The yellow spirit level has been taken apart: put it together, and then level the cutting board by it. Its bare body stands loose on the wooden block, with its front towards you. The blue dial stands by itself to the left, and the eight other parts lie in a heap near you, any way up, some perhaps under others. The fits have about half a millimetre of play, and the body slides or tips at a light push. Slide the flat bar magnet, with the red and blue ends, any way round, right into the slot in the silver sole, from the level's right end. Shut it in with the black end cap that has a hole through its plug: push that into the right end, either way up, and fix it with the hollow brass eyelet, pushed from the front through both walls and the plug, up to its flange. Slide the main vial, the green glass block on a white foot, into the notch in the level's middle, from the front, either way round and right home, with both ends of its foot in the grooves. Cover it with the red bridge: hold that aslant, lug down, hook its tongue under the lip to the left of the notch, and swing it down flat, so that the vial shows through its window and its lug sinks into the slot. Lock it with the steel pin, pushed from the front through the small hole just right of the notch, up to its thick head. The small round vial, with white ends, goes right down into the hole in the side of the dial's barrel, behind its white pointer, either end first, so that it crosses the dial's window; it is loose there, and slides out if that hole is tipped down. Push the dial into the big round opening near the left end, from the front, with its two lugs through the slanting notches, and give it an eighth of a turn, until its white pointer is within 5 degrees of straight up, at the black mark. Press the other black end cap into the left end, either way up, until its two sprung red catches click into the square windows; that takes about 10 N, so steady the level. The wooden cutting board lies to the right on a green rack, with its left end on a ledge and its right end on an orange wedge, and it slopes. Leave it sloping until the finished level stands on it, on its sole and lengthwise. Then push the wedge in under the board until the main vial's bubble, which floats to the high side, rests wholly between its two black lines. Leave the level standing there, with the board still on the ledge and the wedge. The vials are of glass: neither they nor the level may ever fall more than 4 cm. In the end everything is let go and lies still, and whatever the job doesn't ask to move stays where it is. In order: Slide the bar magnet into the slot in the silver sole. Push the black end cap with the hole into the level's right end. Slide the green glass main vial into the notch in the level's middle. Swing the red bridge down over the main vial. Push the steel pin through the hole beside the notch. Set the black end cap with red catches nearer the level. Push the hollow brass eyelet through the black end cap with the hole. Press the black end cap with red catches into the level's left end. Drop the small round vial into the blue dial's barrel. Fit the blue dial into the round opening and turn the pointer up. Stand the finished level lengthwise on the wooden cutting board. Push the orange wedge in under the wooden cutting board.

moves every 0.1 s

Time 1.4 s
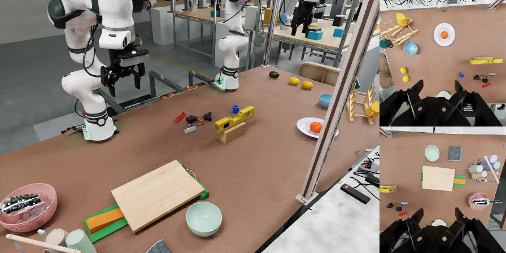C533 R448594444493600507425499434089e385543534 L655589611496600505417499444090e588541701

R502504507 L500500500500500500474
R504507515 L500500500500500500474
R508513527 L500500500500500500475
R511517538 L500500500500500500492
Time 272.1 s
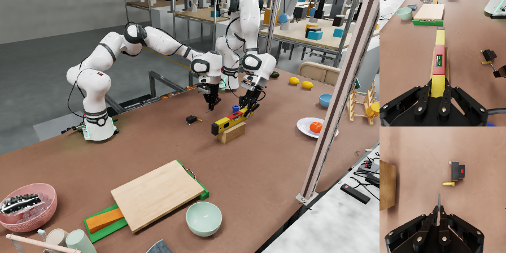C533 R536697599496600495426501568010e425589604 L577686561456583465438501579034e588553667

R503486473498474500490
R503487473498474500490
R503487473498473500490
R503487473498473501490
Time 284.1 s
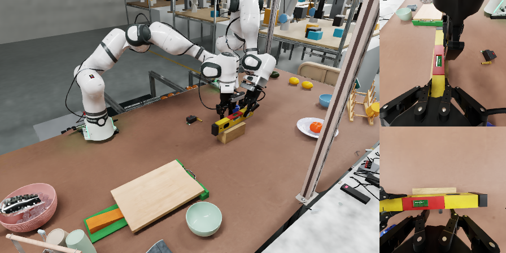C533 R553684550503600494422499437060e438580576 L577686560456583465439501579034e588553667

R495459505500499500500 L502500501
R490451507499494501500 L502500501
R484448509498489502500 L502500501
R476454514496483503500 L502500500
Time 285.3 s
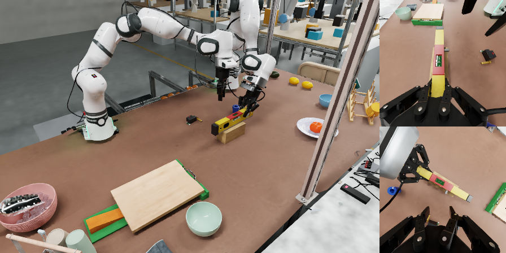C533 R546659562500599486470487406060e428568577 L576687561456583465439501579034e588553667

R458496524495475511500e478479497 L502499499
R458499524495475511500e480481497 L502499499
R459500524495474511500 L502499499
R459501523495475512500 L502499499
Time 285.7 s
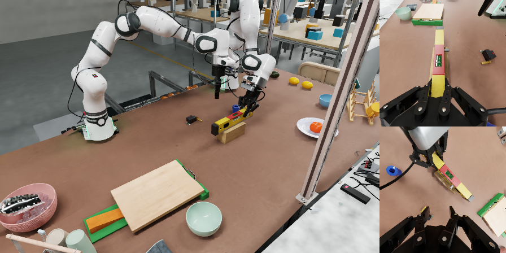C533 R540660568496598481493481402060e426567578 L576687561456583465439501579034e588553667

R458502523495476513500 L502499499
R458507524494477515500 L502499499
R458510524494478517500 L502499499
R460514523493478518500 L502499499
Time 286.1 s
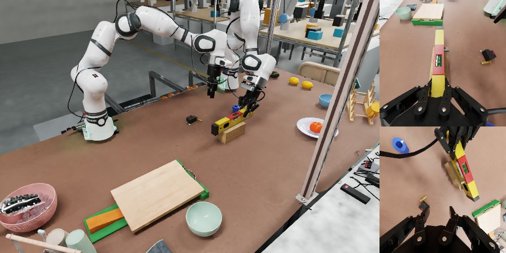C533 R530664577486596475521479405060e425567581 L576687561456583465439501579034e588553667

R464516521492479518500 L502499499
R469521520491479518500 L502499499
R472524520490480519500 L502499499
R474529519491482519500 L502499499
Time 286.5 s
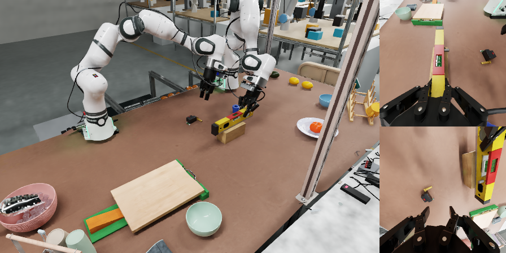C533 R521671584474591468544481412060e427572585 L576687561456583465439501579034e588553667

R477533518492484519500 L502499499
R483526512493488515500 L502499499
R485527511494489516500 L502499499
R485526511495490516500 L501499499
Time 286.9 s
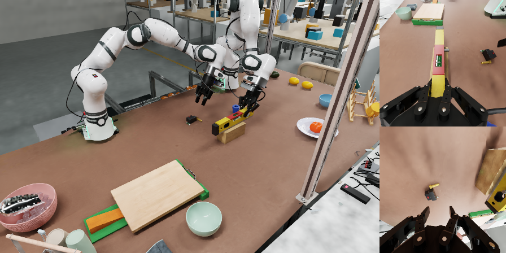C533 R516682589464584461557487419060e433583589 L577687561456583465438501579034e588553667

R485524511496491515500
R487522512496492514500
R488518511496493512500
R489514511496494510500
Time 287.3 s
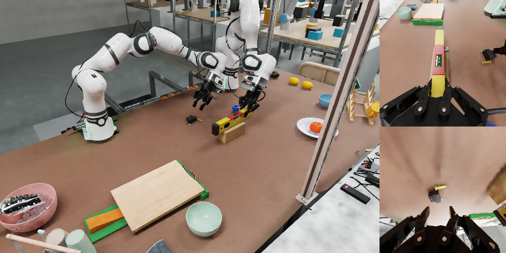C533 R512691592455578456564494424060e438594591 L577687561456583465438501579034e588553667

R491510510497495508500
R492506509497496507500e508521499
R493501507498497505500
R495499505498497505500
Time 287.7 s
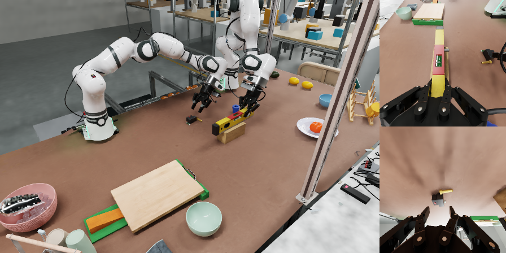C533 R510697594451575455567499425060e441601591 L577687561456583465438501579034e588553667

R495497503497497504500
R495497503496496504500
R494499503496496504500
R495499503496496503500
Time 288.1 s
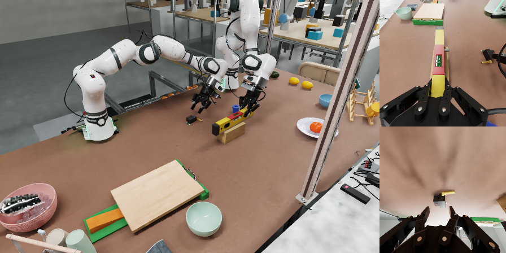C533 R509698595449573455568502426060e442605590 L577687561456583465438501579034e588553667

R496497502496496502500
R497494500496497501500
R497491500496497500500
R497489499496498500500
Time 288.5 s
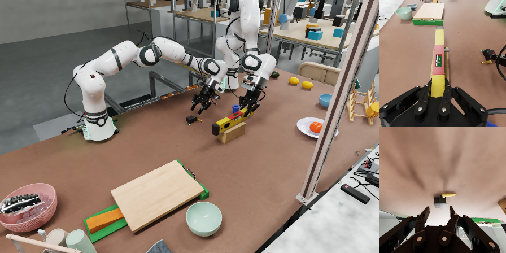C533 R509700595449572454569502427060e443608590 L577687561456583465438501579034e588553667

R497489499496498500500
R496491501497498500500
R496493501
R496495501
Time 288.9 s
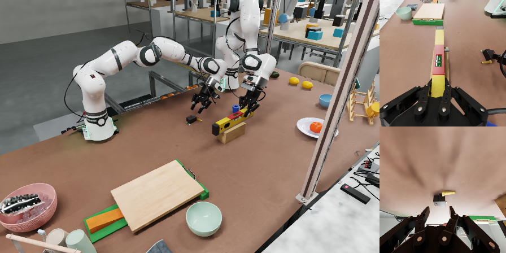C533 R509698595450571451570501429060e442608591 L577687561456583465438501579034e588553667

R496496501
R497497500
R497498499
R497499498
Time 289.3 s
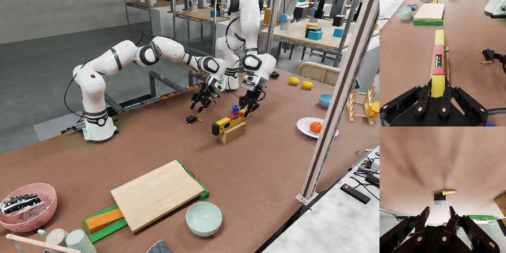C533 R509697596450571451571501429060e442607591 L577687561456583465438501579034e588553667

R497500499
hold
hold
R502502501
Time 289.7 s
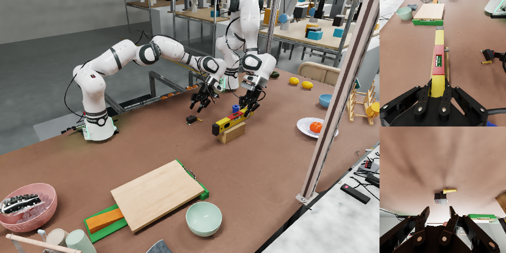C533 R508697595449570450570501429060e442606591 L577687561456583465438501579034e588553667

R503502501
R503502500
R503502500
R502502500
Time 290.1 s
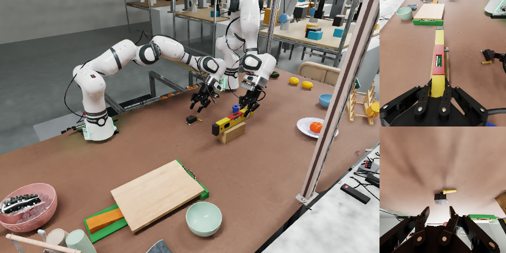C533 R508697596449571451570500429060e442606591 L577687561456583465438501579034e588553667

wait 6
R500504498
R498508497
R496516494
R493522492
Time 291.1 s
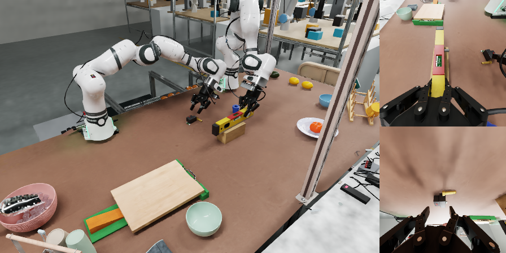C533 R508700595450571451570500429060e442606591 L577687561456583464438501579034e588553667

R493518494
R491516494
R490513496
R490512496
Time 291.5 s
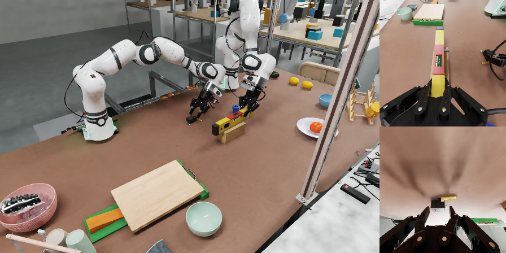C533 R507706592450571450570500429060e441606592 L577687561456583465438501579034e588553667

R490509496
R490505496
R491502497
R492499498
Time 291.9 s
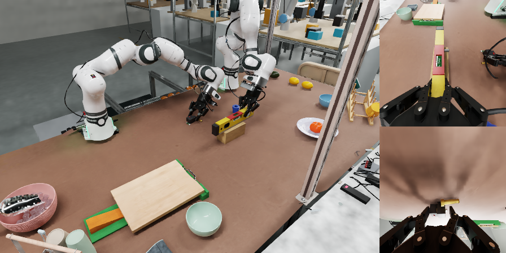C533 R505709590450571450570500429060e441605592 L577687561456583465438501579034e588553667

R492499498
R492500497
R492499498
R493498498
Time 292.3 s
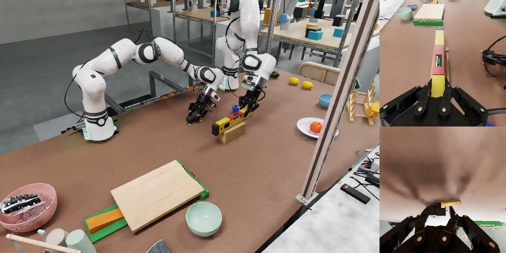C533 R504711590449571450570500429060e441604592 L577687561456583465438501579034e588553667

R495496499
R496495500
R497495501
R497495501
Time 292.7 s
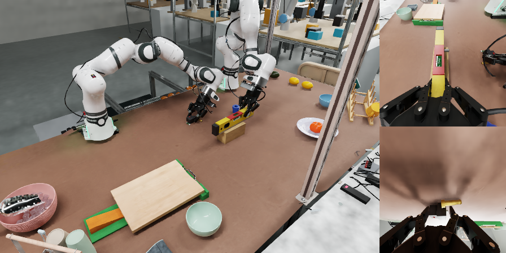C533 R503711589449571451570500429060e440603592 L577687561456583465438501579034e588553667

R497495501
R498496500
R499498500
hold
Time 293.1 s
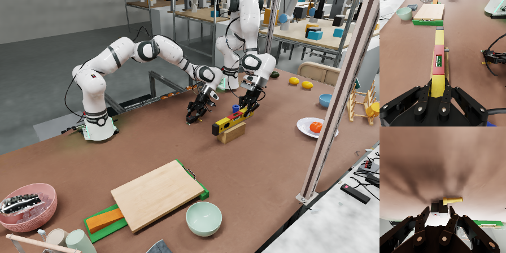C533 R502709590449571451570500429060e440601593 L577687561456583465438501579034e588553667

R501501499
R501502499
R501501499
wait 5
R501501500500500501460
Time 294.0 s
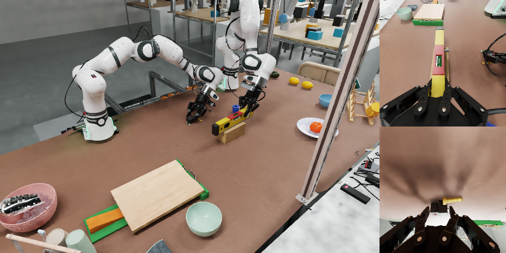C533 R502709590449571451570500429060e439601593 L577687561456583465438501579034e588553667

R501501500500501501460
R501501500500501501460
R501501500500501501460
R501501500500500501460
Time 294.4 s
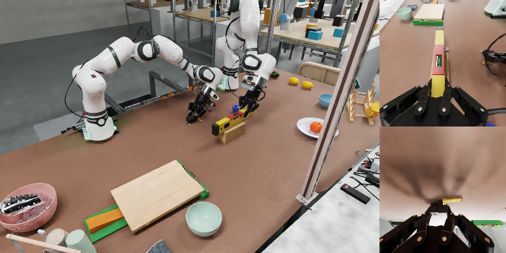C533 R502709589449571451570500428044e440601593 L577687561456583465438501579034e588553667

R501501501500500501460
hold
hold
hold
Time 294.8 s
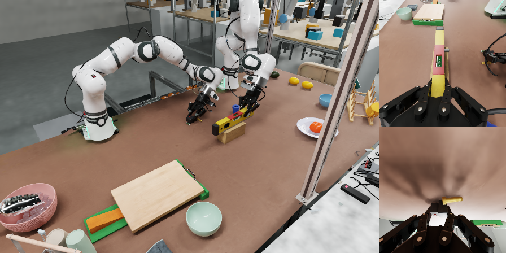C533 R502709589449570450570500428044e440602593 L577687561456583465438501579034e588553667

hold
R501500500
R501498500
R500490501
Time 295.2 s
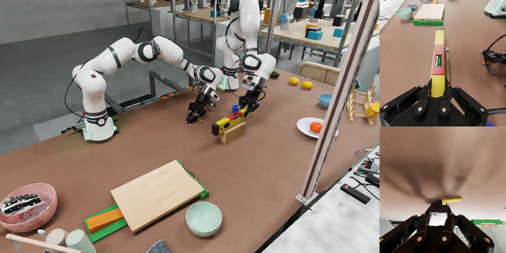C533 R503709589449570450570500428044e440603592 L577687561456583465438501579034e588553667

R500483501
R499472501
R498463500
R497462500
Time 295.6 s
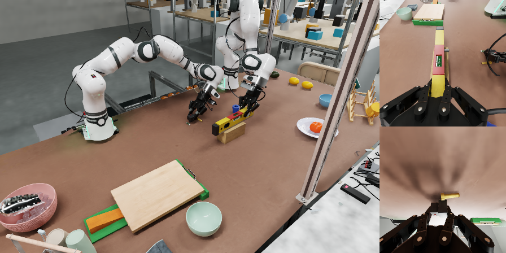C533 R504705590449570451569500428044e440601592 L577687561456583465438501579034e588553667

R496464500
R495473499
R494482498
R493488497
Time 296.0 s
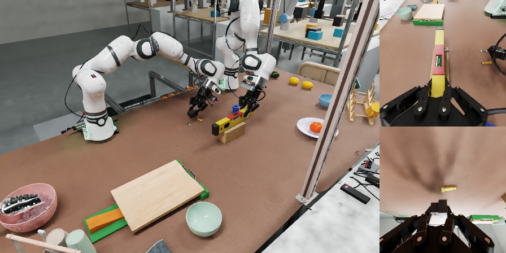C533 R504699590449571452569500427044e439598591 L577687561456583465438501579034e588553667

R493491496
R493492496
R493493496
R495495497
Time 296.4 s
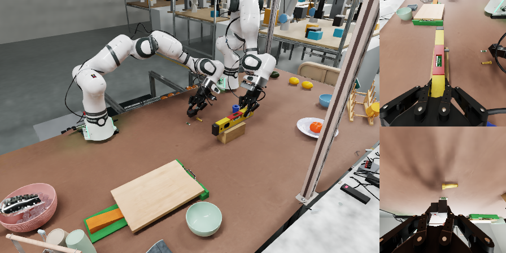C533 R503697590449570451570501428044e438596592 L577687561456583465438501579034e588553667

R497498498
hold
R502503500
R503504500
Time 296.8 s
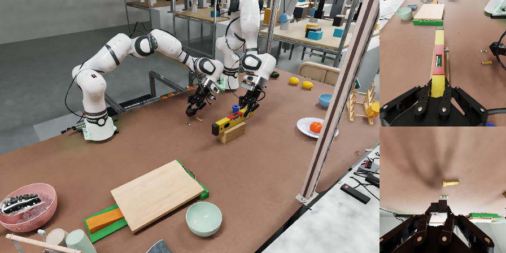C533 R502696589448570451570501428044e438595592 L577687561456583465438501579034e588553667

R503503501
R503502501
R503502501
R502501501
R502501501
R502501501
R502501501
R504501501502500498490
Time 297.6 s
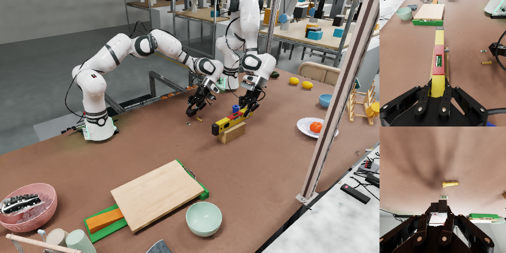C533 R502697589449571451570501429044e437594592 L577687561456583465438501579034e588553667

R507501502504499496490
R511501504510498493490
R512499505515497491490
R512496506520497490490
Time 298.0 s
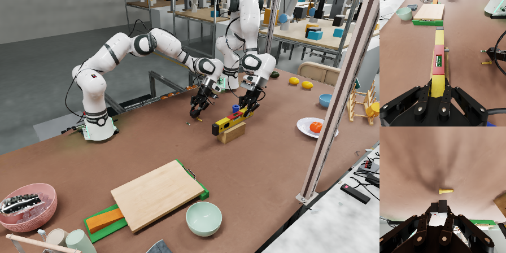C533 R509699590458578454573500432044e437591591 L577687561456583465438501579034e588553667

R510493507523497489490
R508492509525498489490
R506493510526498489490
R505494511527498489490
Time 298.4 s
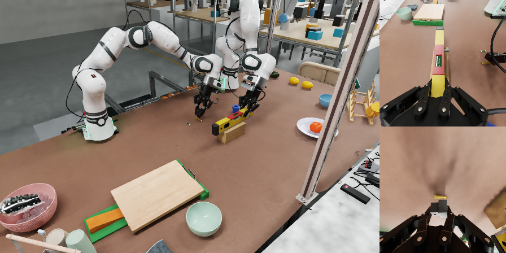C533 R517698591473591469578502438044e433580586 L577687561456583465438501579034e588553667

R505496513527498489490
R505496514527498489490
R506496515527498488490
R508495515527497488490
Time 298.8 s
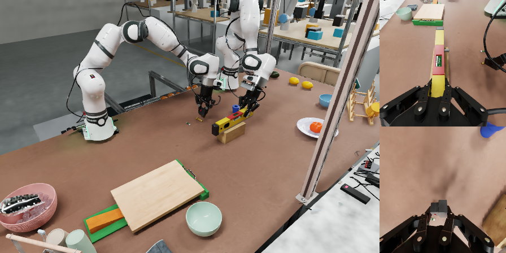C533 R523699594487599491582505444044e430572580 L577687561456583465438501579034e588553667

R509494514526497488490
R510493513526497488490
R512492513526497488490
R513492512526497488490
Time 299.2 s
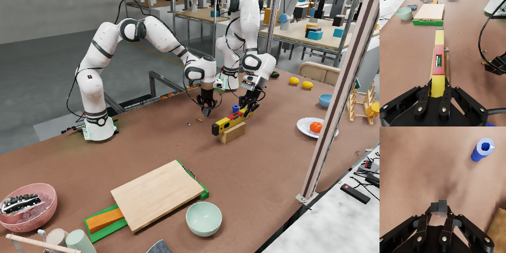C533 R528699597501599515587506451044e430568572 L577687561456583465438501579034e588553667

R514491512526497487490
R515491511525497487490
R516490511525497487490
R517489511525498487490e510500459
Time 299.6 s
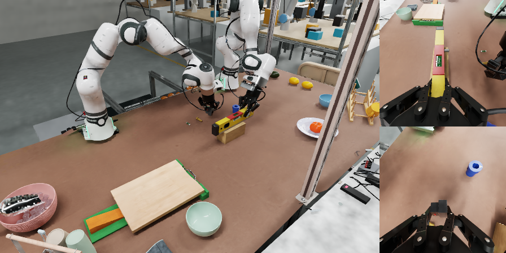C533 R534699600513592538591505458044e433568564 L577687561456583465438501579034e588553667

R519490511525498487490e513505457
R520493511524498487490
R522497510523498488490
R520506509519499490490
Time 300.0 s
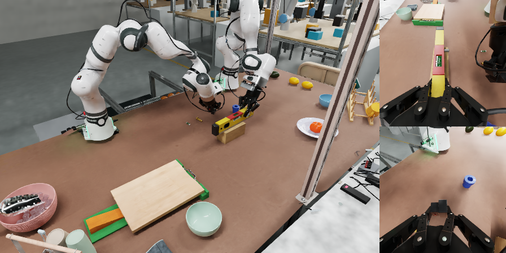C533 R538697601522579557593500464044e436569553 L577687561456583465438501579034e588553667

R519511510515500493490
R517509511511502496490
R514508512509502498490
R512506511507503499490
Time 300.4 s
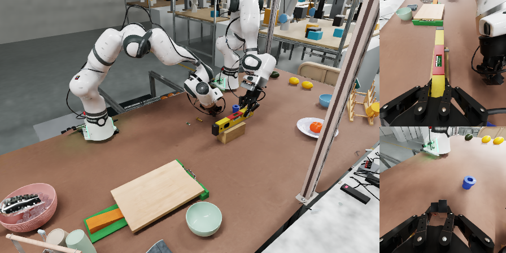C533 R539702601524574563594499466044e439574549 L577687561456583465438501579034e588553667

R511504509506503499490
R510503507506504500490
R511501506506504500490
R510501505505504500490
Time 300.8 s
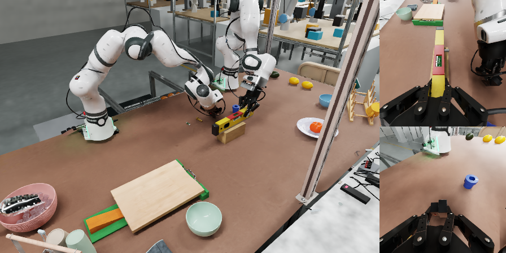C533 R540705602523574563594499466044e441576549 L577687561456583465438501579034e588553667

R510502505505504499490
R510502505505504499490
R510501505505504499490
R510500505505504500490
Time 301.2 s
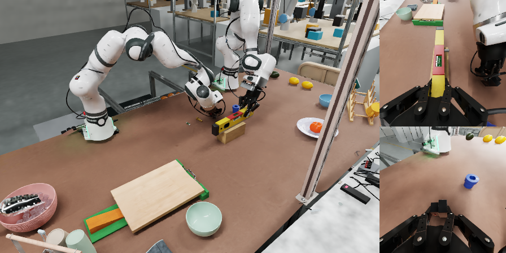C533 R540706602524573564594499467044e442577549 L577687561456583465438501579034e588553667

R510500505505504500490
R509500504505504500490
R509500504505504500490
R508500504505504500490
R508500504505504500490
R508500503504503500490
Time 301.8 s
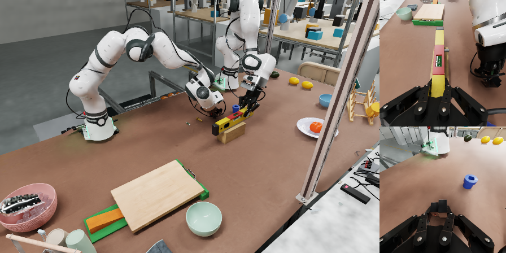C533 R541706603525572565594500465044e442578548 L577687561456583465438501579034e588553667

R506500502502502500490
R504500501
hold
hold
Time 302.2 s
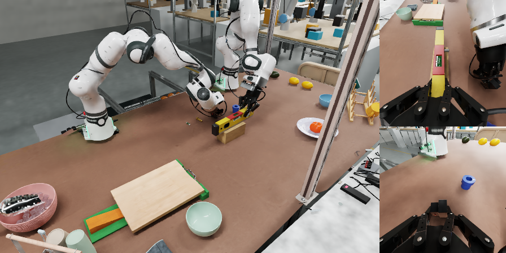C533 R543706603526571566593500463044e443579547 L577687561456583465438501579034e588553667

hold
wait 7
R498500500500500500515
R498500500500500500515
R498500500500500500515
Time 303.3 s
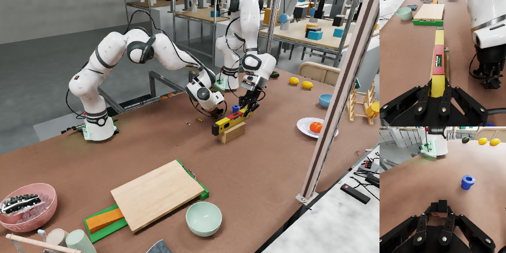C533 R543706603526571566593500463047e443579547 L577687561456583465438501579034e588553667

R498500500500500500511
hold
hold
hold
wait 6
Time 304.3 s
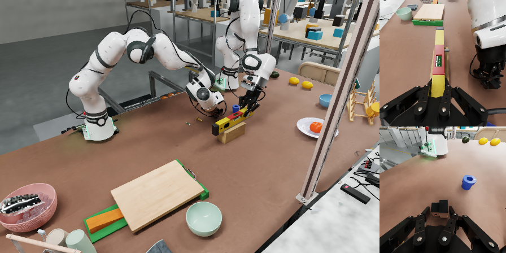C533 R542707604526571566593500463059e443579548 L577687561456583465438501579034e588553667

R499498498
R499497497
R498494495
R497490492
R494485489
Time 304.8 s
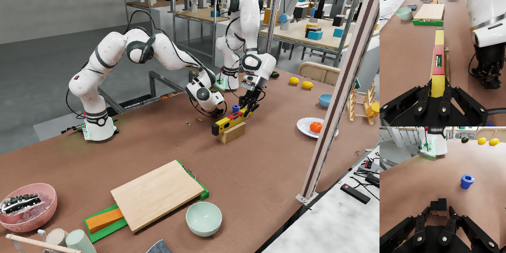C533 R543706602526571566593500463059e443579547 L577687561456583465438501579034e588553667

R492480486
R489475483500500501500
R486471481500501503500
R482473484500505507500
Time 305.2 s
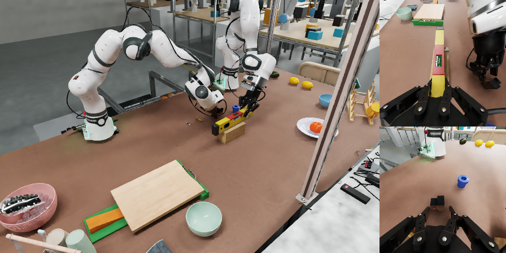C533 R542702597528571565592499462059e440575545 L577687561456583465438501579034e588553667

R480475489499510511500
R478480496498515515500
R477484501496518517500
R478488504494520518500
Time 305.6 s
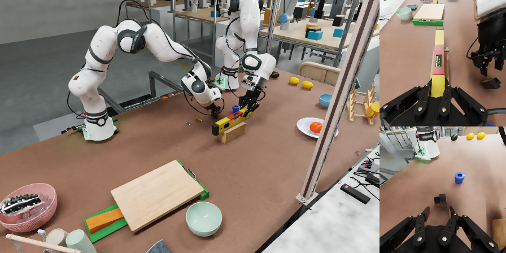C533 R537696594528574560585510448059e434568548 L577687561456583465438501579034e588553667

R478490505493520519500
R479491504493521519500
R481492502493521518500
R482493501493522516500
